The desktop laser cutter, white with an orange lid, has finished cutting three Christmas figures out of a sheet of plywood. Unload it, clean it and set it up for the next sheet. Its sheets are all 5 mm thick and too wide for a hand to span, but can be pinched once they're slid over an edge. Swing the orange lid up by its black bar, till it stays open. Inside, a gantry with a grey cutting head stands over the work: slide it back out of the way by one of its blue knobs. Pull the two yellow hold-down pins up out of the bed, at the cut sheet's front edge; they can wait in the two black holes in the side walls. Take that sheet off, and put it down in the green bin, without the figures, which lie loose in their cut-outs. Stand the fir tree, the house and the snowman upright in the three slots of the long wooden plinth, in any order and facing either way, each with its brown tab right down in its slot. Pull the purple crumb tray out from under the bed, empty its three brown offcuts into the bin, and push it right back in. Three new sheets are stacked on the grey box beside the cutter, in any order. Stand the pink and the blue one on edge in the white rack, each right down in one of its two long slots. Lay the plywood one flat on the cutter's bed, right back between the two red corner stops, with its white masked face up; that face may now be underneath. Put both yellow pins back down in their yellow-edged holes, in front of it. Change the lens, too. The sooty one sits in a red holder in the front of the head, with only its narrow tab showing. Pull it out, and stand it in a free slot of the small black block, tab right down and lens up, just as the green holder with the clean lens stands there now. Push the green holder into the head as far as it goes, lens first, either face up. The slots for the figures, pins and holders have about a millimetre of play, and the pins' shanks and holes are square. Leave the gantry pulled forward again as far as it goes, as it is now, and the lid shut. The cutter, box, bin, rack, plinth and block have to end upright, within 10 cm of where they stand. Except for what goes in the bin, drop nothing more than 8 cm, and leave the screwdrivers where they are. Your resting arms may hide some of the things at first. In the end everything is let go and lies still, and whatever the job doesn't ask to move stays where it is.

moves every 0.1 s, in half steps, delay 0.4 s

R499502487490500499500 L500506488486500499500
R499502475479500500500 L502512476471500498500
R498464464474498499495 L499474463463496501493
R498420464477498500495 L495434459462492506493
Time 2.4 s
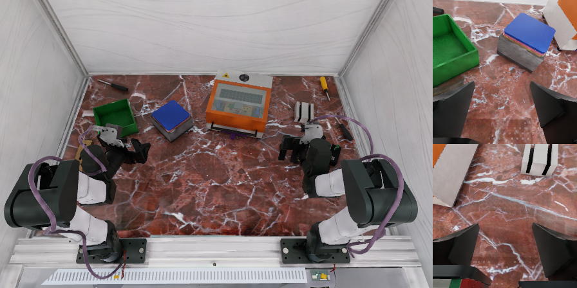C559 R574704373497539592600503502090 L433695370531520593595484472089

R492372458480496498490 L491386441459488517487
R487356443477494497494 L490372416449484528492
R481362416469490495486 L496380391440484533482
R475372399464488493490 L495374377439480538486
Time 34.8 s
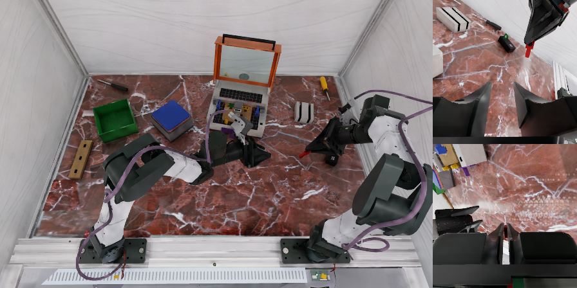C559 R579681356455580540575558469006 L543686357591508540540458418034

R623496548539536417496 L471490605517454545500
R593502543534526439496 L486518580509470534500
R565510536528518453496 L499530561504480526500
R541518522520510470496 L505526548502490515500
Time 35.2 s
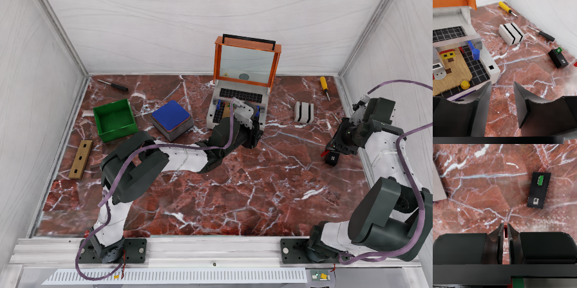C559 R598686360502583556591522464006 L538683378567520572574483435034

R524528514512506481496 L510514545502494508500
R517516513509502488496 L510502545505494504500
R514504515508502490496 L510498545504494502500
R513490518510502489496 L505492536504496502500
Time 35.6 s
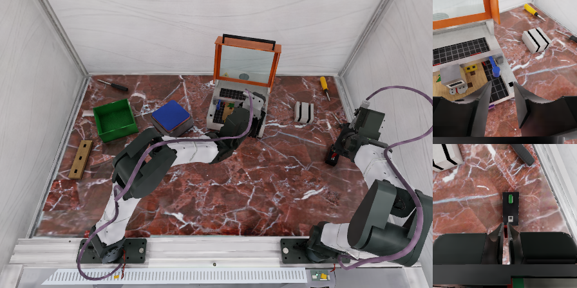C559 R608693362527575561590503456006 L539685389554524580583497445034

R513486518510502489496 L499488526
R513488514508502490496 L494484517
R512490512508502490496 L496480516
R510492508507500491495 L497480515
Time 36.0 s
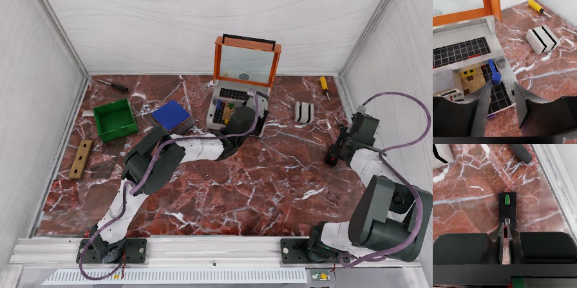C559 R609697362530574561589501455006 L541689393553525581584498446034

R506494506503500494496 L497480515
R505494504 L498482513
R502494503 L498490508
L497498502
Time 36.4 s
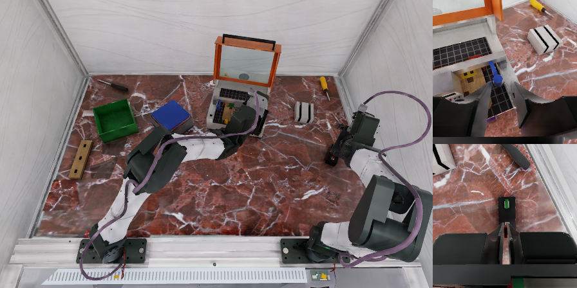C559 R610696363532571562589501454006 L541690394552525581584499446034

hold
hold
hold
hold
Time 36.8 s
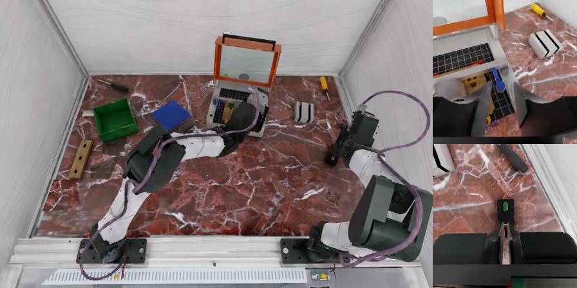C559 R611696364534570563589499454006 L541688396552524582585500447034

hold
R499504498 L500496500500500500474
R499510498497500502496 L502498499500500500474
R498516497 L502498499500500500482
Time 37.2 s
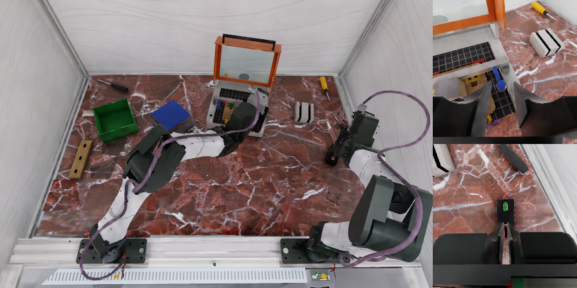C559 R611696364534570563589499454006 L541688396551525582585500447034

R498522497493500504495 L503500498500502500495
R497526495491500505495 L505502513498502501495
R497528495491500505495 L510504529498502501495
R498520497495500503495 L515504549
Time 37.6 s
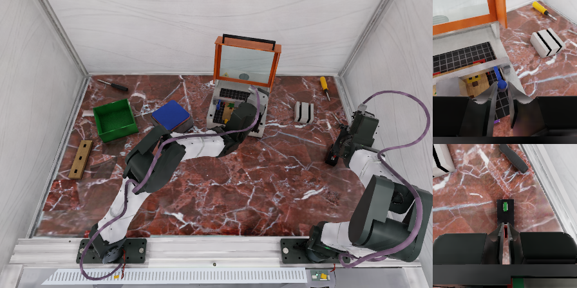C559 R611696364534570563589499454006 L541688396551525582585501447014

R499512498 L517504564498504501490
R498508497 L519506568
R498508497 L517506569498506501504
R498508497 L518506566
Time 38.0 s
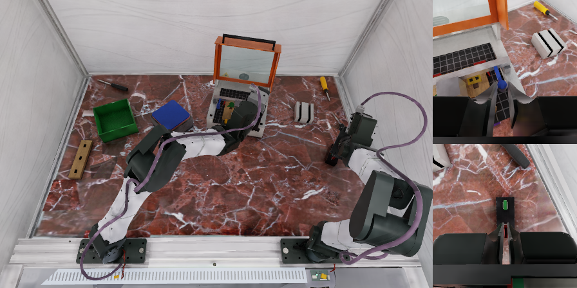C559 R610699363533572561589498454006 L541688398550526583585501448014

R498508497 L518506566
R498508497 L517498560500504500490
R498508497 L515492554502502496490
R498506497 L512492532502502496504
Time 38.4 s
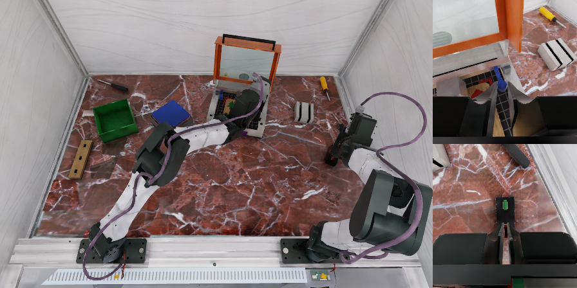C559 R610699363533572561589498454006 L543688410550526583586501448014

R498506497 L509494516
R498504497 L506494506
R498504497 L506494503502504496490
R498504497 L506494503
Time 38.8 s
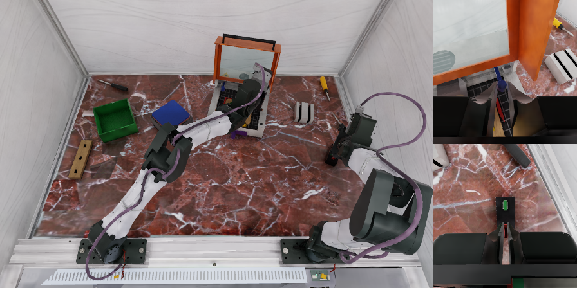C559 R610699363533573560589498454006 L545688419550526583586501448014

R498504497 L506494503502504496504
R498504497 L505494504
R498504497 L504494502
R498504497 L504494502503502498490
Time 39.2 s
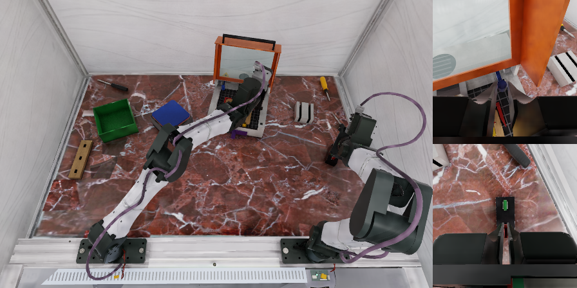C559 R610699363533573560589498454006 L546688420550526583586501448014

R499504498 L504494502
L504494502503502498504
L503494501
L503494501
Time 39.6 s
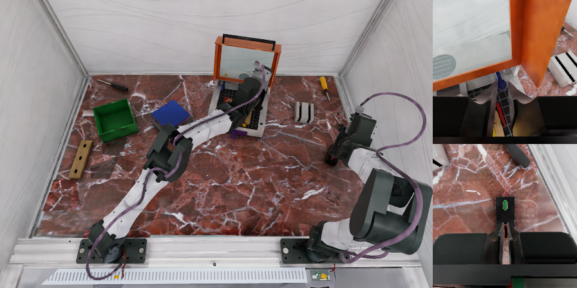C559 R610700363533573561589498454006 L546688421550526583586501448014

L503494501502502499490
L503494501
L503494501502502499504
L503494501
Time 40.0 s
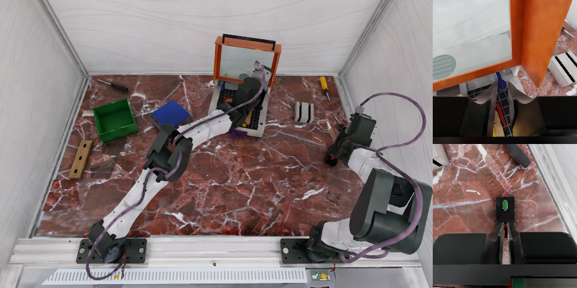C559 R610700363533573560589498454006 L546688421550526583586501448014

R500506500 L503494501502502499514
R501510502502500499495 L503494501502502499514
R500518500500500500495 L504492502502500496512
R499522498 L500500500
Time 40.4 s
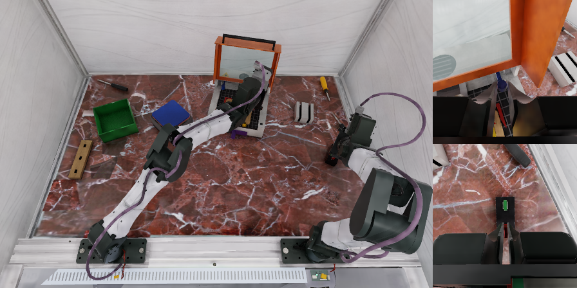C559 R610700363533573560589498454006 L546688421550526583586501448014

R500514500 L490500478498496501500
R501506502 L477498458
L467504440493496504500
L463484433493496504500
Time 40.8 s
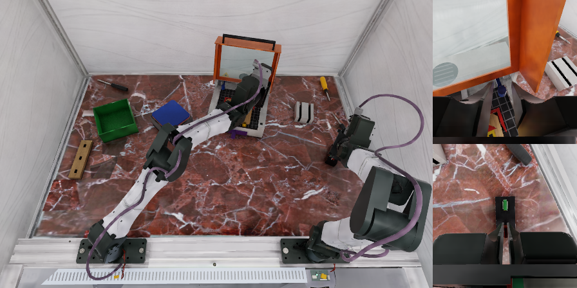C559 R610702363532573560589498454006 L547685422552521583585500447027

L473458453
L486462469
L497470479
L496488477497496502500
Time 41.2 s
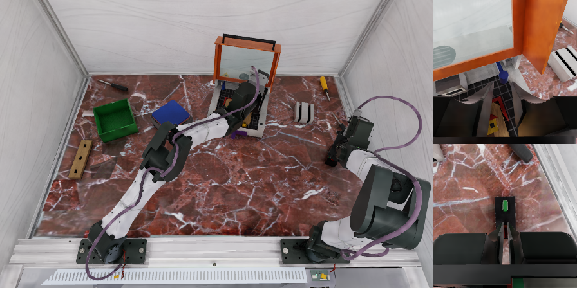C559 R610703363532573560589498454006 L543690418552524582584501446027

L496492477495496503500
L496494477493496504500
L497490479495496503500
L497490483495496503500
